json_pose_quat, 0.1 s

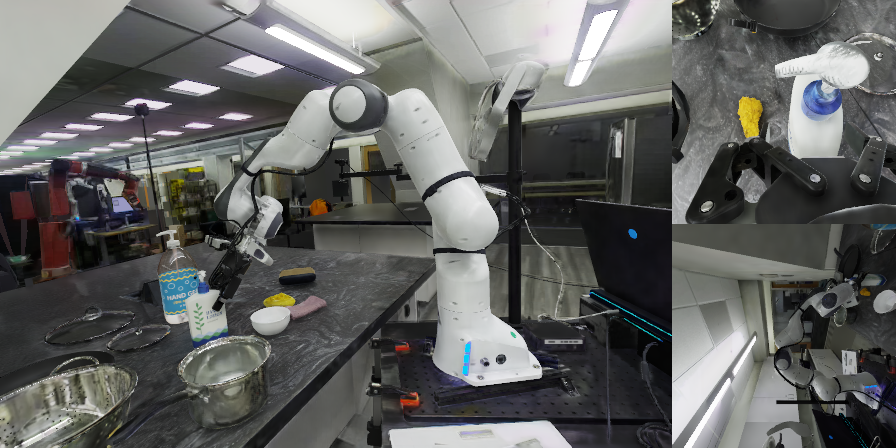R 656 -87 109, 48 42 -77, 64 -77 -2, 89. Camera 184 736 443, 12 -98 -15, -99 -11 -8
{"arm": {"position": [0.656, -0.087, 0.109], "rotation": [0.123, -0.885, -0.319, -0.317], "gripper": 0.089}}

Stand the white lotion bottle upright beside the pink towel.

{"arm": {"position": [0.660, -0.088, 0.110], "rotation": [0.121, -0.882, -0.324, -0.320]}}
